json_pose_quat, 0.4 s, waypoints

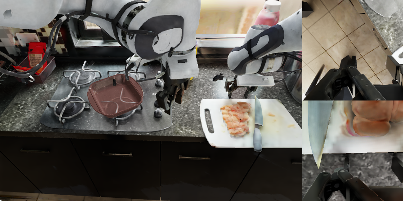R 638 -333 6, 0 0 -100, -4 100 0, 70. L 346 -22 238, -1 0 -100, 82 -57 -1, 52. Camera -103 0 713, 70 7 -71, 7 -100 -3
{"right": {"position": [0.638, -0.333, 0.006], "rotation": [0.001, -0.019, 1.000, -0.001], "gripper": 0.070}, "left": {"position": [0.346, -0.022, 0.238], "rotation": [0.002, -0.885, -0.466, 0.003], "gripper": 0.052}}

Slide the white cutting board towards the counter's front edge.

{"right": {"position": [0.631, -0.334, 0.006], "rotation": [0.002, -0.019, 1.000, -0.001]}, "left": {"position": [0.345, -0.022, 0.238]}}
